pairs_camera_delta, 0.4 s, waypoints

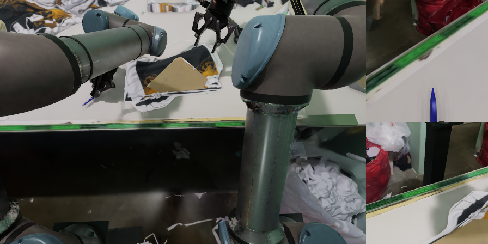R 76 -259 751, -36 86 37, -89 -43 15, 60. L -331 -107 812, -50 74 44, -71 -65 28, 7. Camera 733, 1 -41 -91

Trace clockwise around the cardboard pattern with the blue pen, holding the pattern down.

R: position x=+0 y=+0 z=+0 grip=+1 | L: position x=-5 y=+5 z=+6 rotation rx=-0.2 ry=-0.2 rz=+0.0 grip=-7
